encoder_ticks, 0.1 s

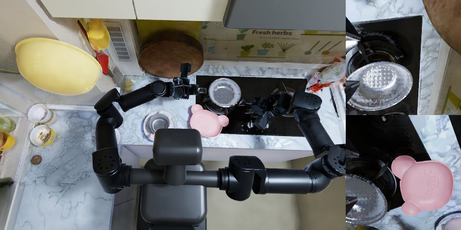R joints -38 -90 50 -95 15 -54 37, 380 -365 169, 24 50 -83, 43 71 56, 59. L joints -62 21 -70 -92 132 28 51, 472 -128 166, 31 -60 -73, -24 -80 55, 59. Camera -22 7 1172, 33 1 -95, 3 -100 0
1612,1029,2616,963,2213,1430,2472,59,1341,2284,1251,1006,3546,2364,2624,59

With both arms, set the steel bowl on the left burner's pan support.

1614,1030,2618,964,2211,1428,2474,60,1342,2284,1252,1006,3546,2363,2624,60
